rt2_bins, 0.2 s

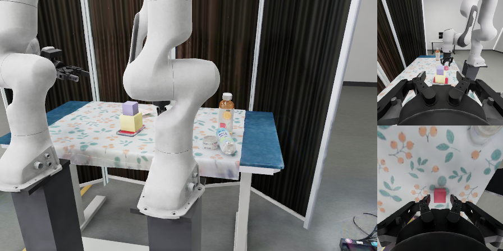R 343 -91 52, -1 -1 -100, -92 -40 1, 57. L 384 287 246, 6 -97 -23, -100 -6 0, 85. Camera -744 -488 519, 90 23 -37, 25 -97 0

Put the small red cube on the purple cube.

0 128 128 121 128 128 126 84 128 128 128 128 128 128 0
